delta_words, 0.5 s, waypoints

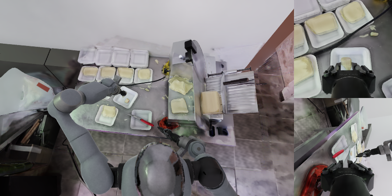R 74 1184 283, -68 50 54, -39 -87 31, 15. L -183 1258 575, 20 94 28, 87 -3 -50, 35. Camera 1306, 0 92 39, 100 1 0

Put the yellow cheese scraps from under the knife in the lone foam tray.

R right 0 open 1 L left 1 down 12 near 2 tipaway 0 close 6
